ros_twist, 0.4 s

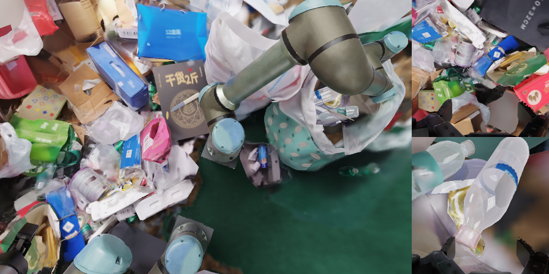R -439 -724 294, 1 0 -100, 91 -40 1, 81. L 378 279 716, 45 3 -89, -1 100 3, 87. Camera 12 -14 1308, 8 -21 -98, -94 -35 0

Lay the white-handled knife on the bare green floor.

right_twist: {linear: {x: -0.001, y: 0.000, z: 0.026}, angular: {x: 0.00, y: 0.00, z: 0.00}}
right_gripper: {position: 0.080}
left_twist: {linear: {x: 0.000, y: 0.000, z: 0.000}, angular: {x: 0.00, y: 0.00, z: 0.00}}
left_gripper: {position: 0.087}
